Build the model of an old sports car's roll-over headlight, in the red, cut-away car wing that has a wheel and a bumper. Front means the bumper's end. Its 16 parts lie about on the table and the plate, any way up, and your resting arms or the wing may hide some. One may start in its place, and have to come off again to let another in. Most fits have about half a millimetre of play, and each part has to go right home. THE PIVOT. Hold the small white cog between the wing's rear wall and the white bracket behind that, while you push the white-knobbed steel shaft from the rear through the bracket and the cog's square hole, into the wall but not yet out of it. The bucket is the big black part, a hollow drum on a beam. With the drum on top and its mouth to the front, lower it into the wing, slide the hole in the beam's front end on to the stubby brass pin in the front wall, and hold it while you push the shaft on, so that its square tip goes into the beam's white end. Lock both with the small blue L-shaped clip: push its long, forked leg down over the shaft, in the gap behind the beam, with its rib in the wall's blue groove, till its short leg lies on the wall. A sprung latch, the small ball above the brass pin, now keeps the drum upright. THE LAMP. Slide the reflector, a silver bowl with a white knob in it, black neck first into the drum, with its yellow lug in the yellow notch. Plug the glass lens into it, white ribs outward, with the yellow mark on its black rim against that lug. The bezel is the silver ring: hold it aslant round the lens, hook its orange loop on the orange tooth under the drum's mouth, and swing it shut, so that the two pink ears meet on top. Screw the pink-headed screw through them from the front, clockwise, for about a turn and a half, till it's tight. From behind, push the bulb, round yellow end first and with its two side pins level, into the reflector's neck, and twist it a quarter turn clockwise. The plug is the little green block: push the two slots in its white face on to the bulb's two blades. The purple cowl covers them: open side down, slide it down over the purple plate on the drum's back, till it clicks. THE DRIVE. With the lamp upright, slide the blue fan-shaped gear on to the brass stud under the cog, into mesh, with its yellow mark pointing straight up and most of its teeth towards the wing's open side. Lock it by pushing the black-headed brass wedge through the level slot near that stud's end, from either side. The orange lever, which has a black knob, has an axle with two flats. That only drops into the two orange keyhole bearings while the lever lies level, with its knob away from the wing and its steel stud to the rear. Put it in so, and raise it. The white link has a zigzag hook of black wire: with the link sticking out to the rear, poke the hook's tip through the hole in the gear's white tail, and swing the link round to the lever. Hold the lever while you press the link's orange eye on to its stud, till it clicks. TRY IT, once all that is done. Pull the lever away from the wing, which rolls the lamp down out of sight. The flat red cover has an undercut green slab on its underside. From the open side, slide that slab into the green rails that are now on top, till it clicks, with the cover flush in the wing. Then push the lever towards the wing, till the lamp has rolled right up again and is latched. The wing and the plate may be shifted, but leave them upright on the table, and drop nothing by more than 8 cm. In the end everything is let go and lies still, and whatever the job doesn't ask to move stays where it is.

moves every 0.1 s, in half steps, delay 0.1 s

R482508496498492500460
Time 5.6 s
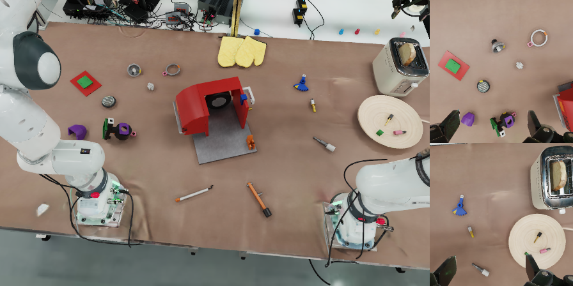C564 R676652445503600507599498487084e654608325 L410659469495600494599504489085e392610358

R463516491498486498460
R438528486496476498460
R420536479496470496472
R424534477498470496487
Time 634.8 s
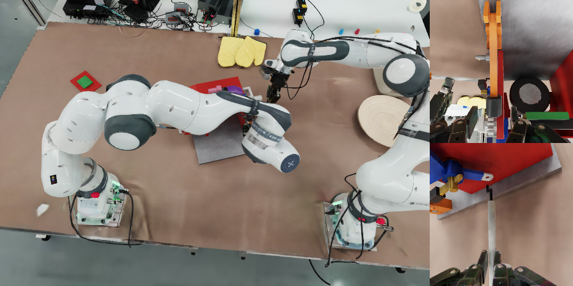C564 R576762430475583450492550586009e657648380 L549734394482559579402500478044e455641346

L507494505
L507494505
L506496503
L504500502
hold
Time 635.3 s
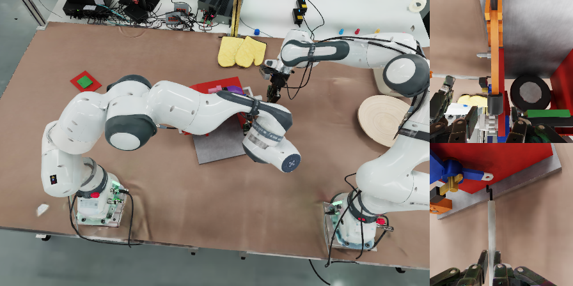C564 R576762430475583450492550586009e657648380 L550733395482558579403500478044e455641346

hold
hold
hold
hold
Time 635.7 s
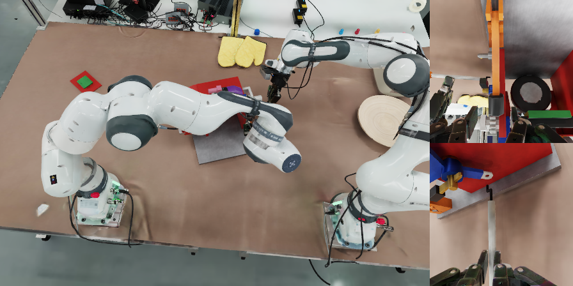C564 R576762430475583450492550586009e657648380 L550733395482558579403500478044e455642346

hold
R496498500500500504491 L499502506
R496498502 L497506510
R494498503 L496512520500498500500
R490496503 L493520531
R488496501 L493524535
R488496501 L495524533
R488498501 L498524526
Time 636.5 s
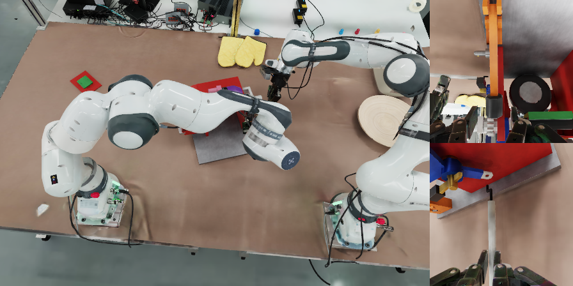C564 R576762430475583450492550586009e657648380 L549735399480558579403499476044e455642347

R488498501 L502520522
R488498501 L503516514
R488498501 L503514514
R486498501 L503516514
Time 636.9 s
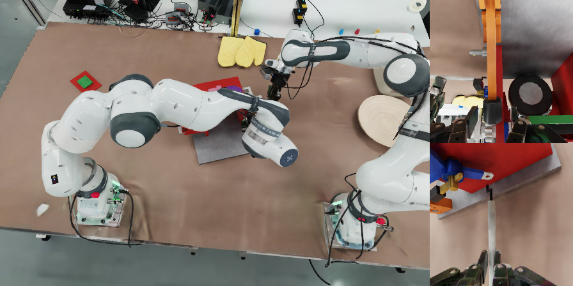C564 R576762430475583450492550586009e657648380 L548737402479558579403498476044e456643348

R486498501 L502518518
R488500503 L501516516
R490502503 L501514512
R492502503 L503510506
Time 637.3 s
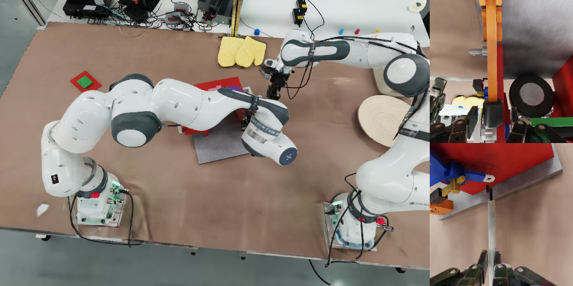C564 R575761430475583450492550586009e657647380 L548738403479558579403498476044e456644349

R492502503 L504508504
R492502503 L502506502
R492502503 L500506500
R492502503 L500506500
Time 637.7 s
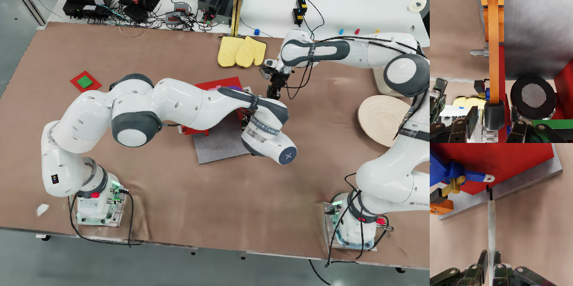C564 R575761430475583450492550586009e657647380 L548739404480558579403498476044e456644349

R492502503 L498506500
R492502503 L498506500
R492502503 L498504500
R492502503 L498504502
R494502503 L498504500
R496502502 L498504500
R496502502 L498504500
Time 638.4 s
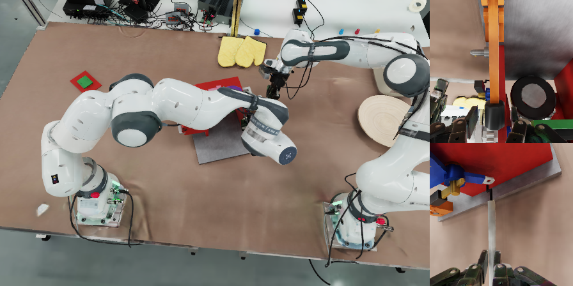C564 R575761430474583450492550586009e657647380 L548739404480558579403499476044e456644349

R496502502 L498504502
R498502502
R498504502 L496498500
R498504502 L498496498
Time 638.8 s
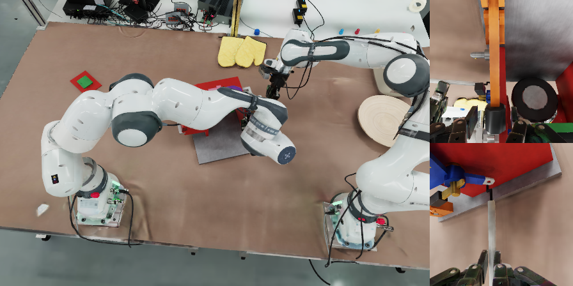C564 R574761430474583450492550586009e657648380 L548740404481559579403499477044e456644350

R498504502 L498496498
R498504502 L498496498
R500504502 L498496498
L498494498
L498494498
L498494498
L498494498
L498494498
R498500504498502502491 L496494498502498498460
R496500502 L496494498500498500460
R494500503 L496494498500500500460
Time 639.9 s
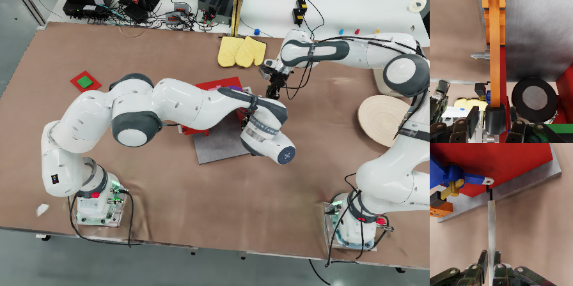C564 R574762430473582450492550586009e657648380 L549740404481559579403499477026e456644350

R494500503 L496494498500500500474
R494498501 L496494498500500500474
R492498501500502500491 L496494498500500500474
R490498501 L496494498
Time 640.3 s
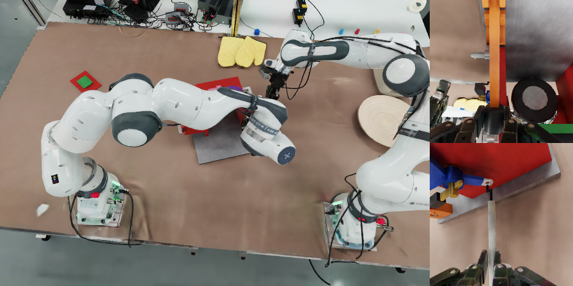C564 R574762430473582449492551586009e657648380 L549740404481559579403499477026e456644349

R490498501 L496494498
R492498501500500500491 L496494498
R492498501 L498494498
R494498501500498500491 L498494498
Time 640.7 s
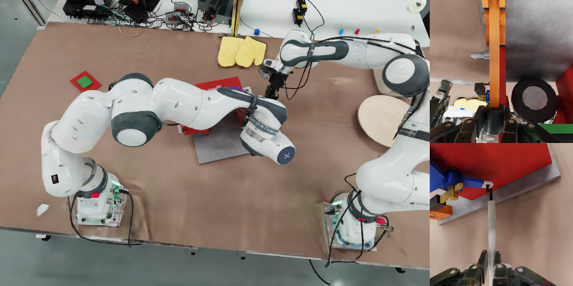C564 R573762430473582450492550586009e657648380 L548740404481559579403500477026e456644349

R494498501 L498496498
R494498501
R492498501
R492498501
R492498501
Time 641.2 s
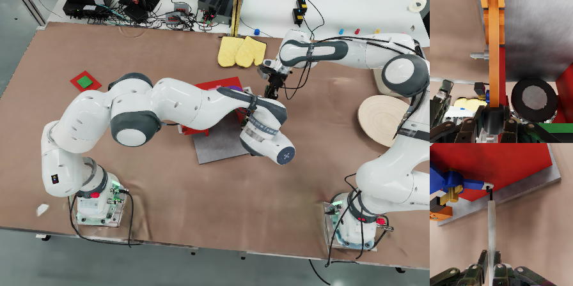C564 R572762430473582450492550586009e656649380 L548740404481559579403500477026e456643349

R496498500
hold
hold
hold
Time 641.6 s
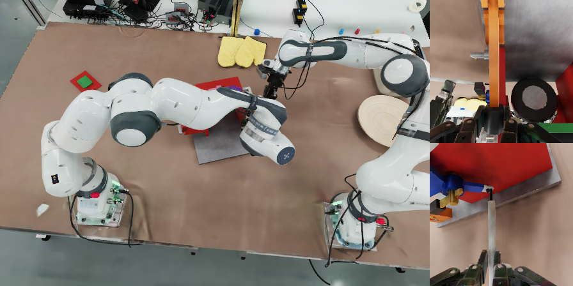C564 R571762430472582450491550586009e656649380 L548739404481559579403500477026e456643349

hold
R502498496496504498491 L500494498
R501498492494508501491 L499492494
R501500484488516501491 L501488488
R500500478484524501491 L500484482
R501502472480530502491 L502480476
R501502466478534504491 L503478472
R498500462478536504491 L503478472
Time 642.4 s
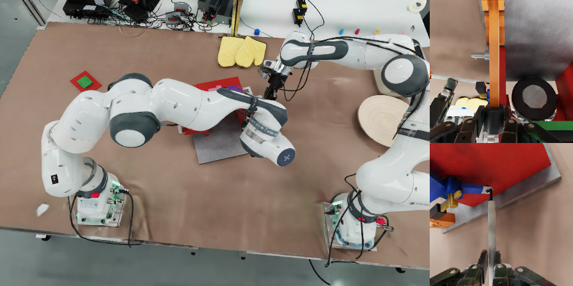C564 R571762428466577446499557582009e658650381 L549738402482558579402500478026e455643348

R496500462478538502491 L502480474
R494496460480538500491 L500484480
R492492461482540498491 L499486484
R490490461482540498491 L497488488
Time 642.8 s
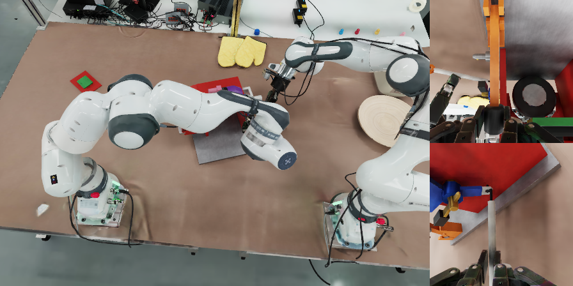C564 R571763424457571444509565576009e661650380 L550737399483558580402500479026e455642347

R488488459484542496491 L497490492
R486486459483542494491 L497490492
R486486459485542491491 L497490492
R484484461485542491491 L497490492
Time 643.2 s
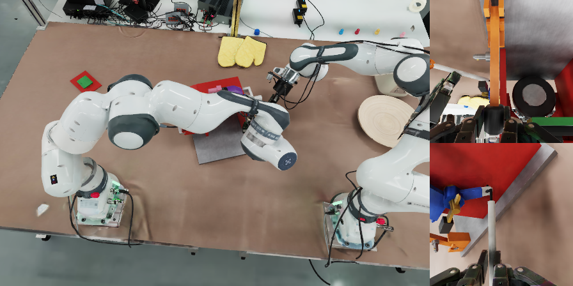C564 R570762420448565445521572566009e666649379 L550737399483558580402500479026e455642347

R484484461487542489491 L497490492
R480482462487542489491 L497490492
R479482464489542487491 L497492494
R477480466489542485491 L498494500
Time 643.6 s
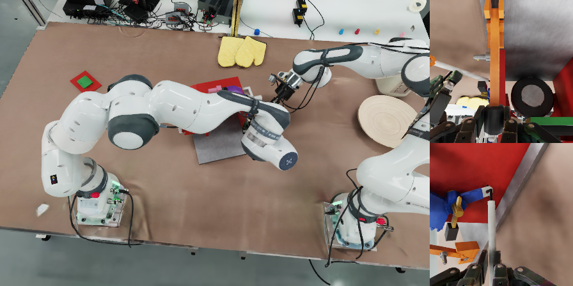C564 R568761415439561450534577553009e669645376 L549736398482559579403500477026e455642347

R475480466491542485491 L498496504
R473480468491542485491 L499496506
R471480469491542485491 L499496506
R471480471491542485491 L499496506
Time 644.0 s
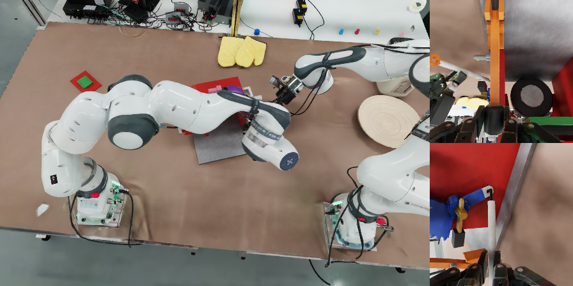C564 R565759411433561457546579541009e670640372 L549736397482559579403500477026e455642347

R474480474491542485491 L499496506
R476482478493542485491 L499496506
R478484482497540484491 L499496506
R485488487499532486491 L499496506
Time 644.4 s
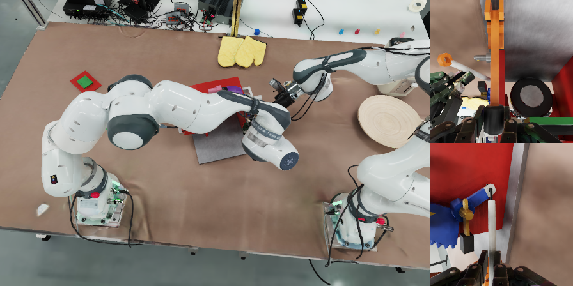C564 R561758408429561464554579528009e669637370 L549736397482559579403500477026e455642347

R487490487503528486491 L499496506
R487490489503526488491 L499496506
R487492489503526488491 L499496506
R491492491503522490491 L499496506
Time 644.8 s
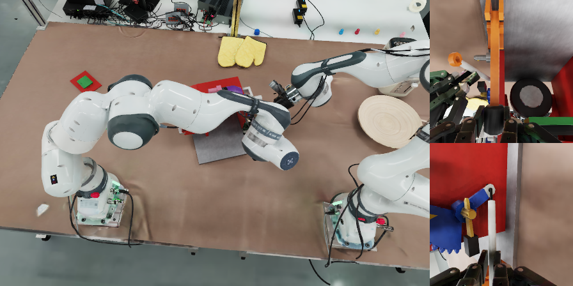C564 R558757406427563473560578520009e669634367 L549736397481559578403500477026e455642347

R491492491503522490491 L499496506
R491490491503522490491e482472478 L499496506
R493490493503518490491e482474478 L499496506
R500492496503512490491 L499496506
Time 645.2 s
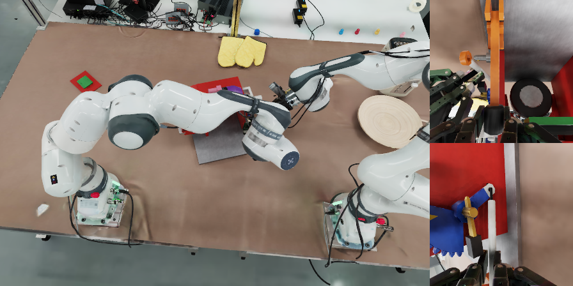C564 R556757405426564480563577513009e668633367 L550736397481559578403500476026e455642347

R504492498505506491491 L499496506
R506492497503504492491 L497496506
R506492497503504492491 L497496506
R506492497505504491491 L497496506
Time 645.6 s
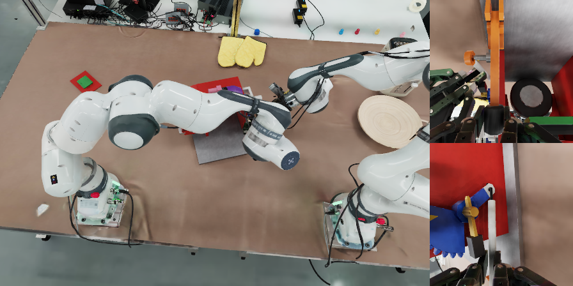C564 R555757405426565482564576512009e668633366 L550736397481559578403500477026e456643347

R506492497505502491491 L497496506
R506492497505502491491 L497496506
R508492499503502494491 L497496506
R508492499503502494491 L497496506
R508492499503502494491 L497496506
R508492499503502494491 L497496506
R508492499503502494491 L497496506
R508492499503502494491 L497496506
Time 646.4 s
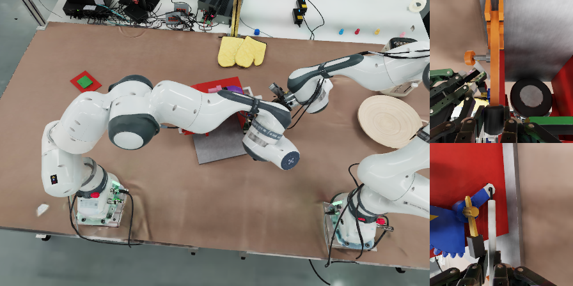C564 R555757405426565482564576512009e668632366 L550736397481559578403500477026e456643347

R508492497503502494491 L497496506
R506494499503502494491 L497496506
R506496497 L497496506
R506498497 L497496506
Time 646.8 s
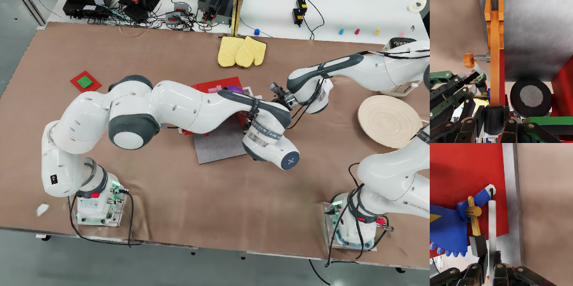C564 R556756405428567484566574512009e667631365 L550736397481559578403499477026e456643347

R506500497 L497496506
R504502496 L497496506
R504502496 L497496506
R504502496 L497496506
R504502496 L497496506
R504502496 L497496506
R504502496 L497496506
R504502496 L497496506
R502502496501502506491 L497498508
R502502496501504512491 L497500510
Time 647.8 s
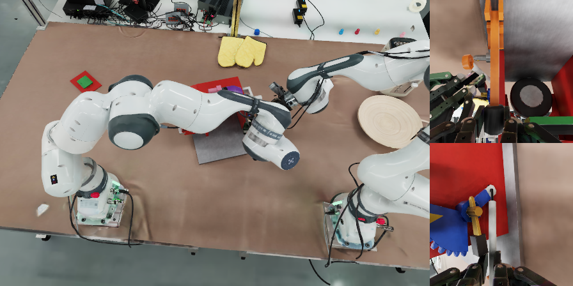C564 R556756405428568485567574512009e666630364 L550736397481559578403499477026e456643347

R502502496501504512491 L495504514
R500502498501502512491 L496506518
R498504496499500512490 L496506518
R495506494499498510490 L496506518
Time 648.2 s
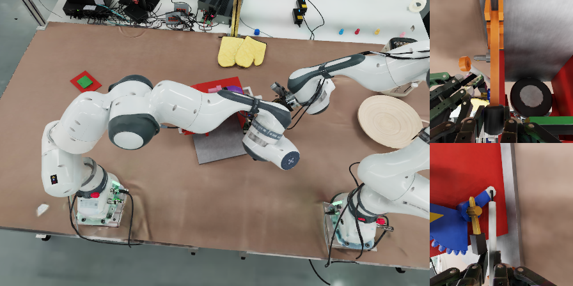C564 R557755405427567487567574511009e667630363 L550736397481559578403499477026e456643347

R493508495499498510490 L496506518
R493508493499498510490 L496506516
R493508493499498510491 L496506516
R493508493499498510491 L496506516
R493508493499498510491 L496506516
R493508493499498510491 L496506516
R493506493497498510491 L496506516
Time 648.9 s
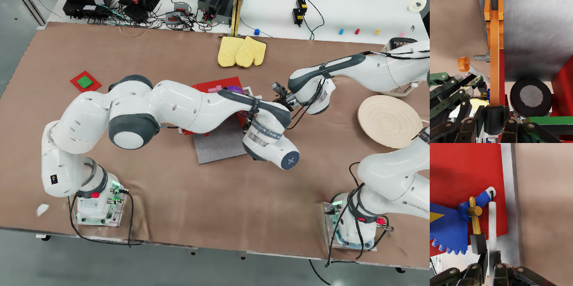C564 R557755405427567488566574512009e668630364 L550736398481559578403499477026e456643347

R491506493497500508491 L496506516
R491504493497500506491 L496506516
R491504493 L496506516
R491504493 L496506516
